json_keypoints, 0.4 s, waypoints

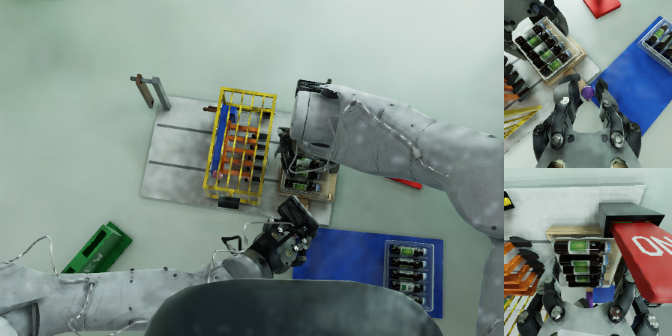R 450 -109 26, 4 0 -100, -15 -99 0, 96. L 306 -93 56, 54 -62 -58, -76 -65 0, 23. Camera 183 5 1028, 24 0 -97, 0 -100 0
{"right": {"points": [445.4, -108.5, 145.6, 459.2, -51.8, 25.8, 441.5, -166.1, 25.6]}, "left": {"points": [242.1, -18.5, 124.6, 290.0, -106.9, 55.5, 322.7, -78.5, 55.5]}}

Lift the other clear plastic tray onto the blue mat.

{"right": {"points": [444.6, -109.0, 166.2, 456.7, -61.1, 46.4, 441.5, -157.6, 46.2]}, "left": {"points": [242.1, -18.4, 124.5, 290.0, -106.8, 55.5, 322.6, -78.6, 55.5]}}
